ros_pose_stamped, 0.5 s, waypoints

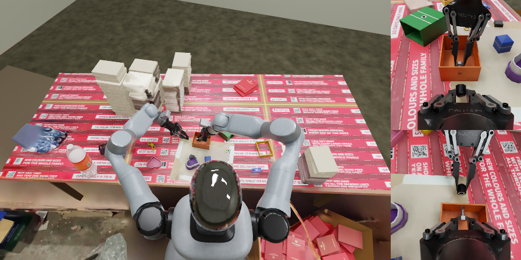R 564 61 34, 20 43 -88, 98 -17 13, 18. L 576 133 35, -13 -69 -71, -98 18 0, 20. Camera -154 36 1192, 56 3 -83, 3 -100 -2
right_pose: {position: {x: 0.5645, y: 0.0613, z: 0.0341}, orientation: {x: -0.733, y: -0.635, z: -0.222, w: 0.101}}
right_gripper: {position: 0.0178}
left_pose: {position: {x: 0.5762, y: 0.1332, z: 0.0351}, orientation: {x: 0.590, y: -0.712, z: 0.244, w: 0.293}}
left_gripper: {position: 0.0195}

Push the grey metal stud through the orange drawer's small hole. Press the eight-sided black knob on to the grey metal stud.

right_pose: {position: {x: 0.5673, y: 0.0737, z: 0.0356}, orientation: {x: -0.733, y: -0.635, z: -0.221, w: 0.104}}
right_gripper: {position: 0.0000}
left_pose: {position: {x: 0.5767, y: 0.1333, z: 0.0359}, orientation: {x: 0.590, y: -0.711, z: 0.244, w: 0.293}}
left_gripper: {position: 0.0000}
